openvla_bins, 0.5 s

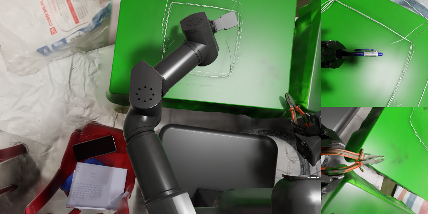R 524 49 1120, -18 -47 86, 92 -39 -2, 53. L 144 -273 1137, 14 -19 97, 35 93 14, 8. Camera 1165, 0 -6 -100

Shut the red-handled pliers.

128 128 128 128 128 128 32 131 129 140 126 129 128 0
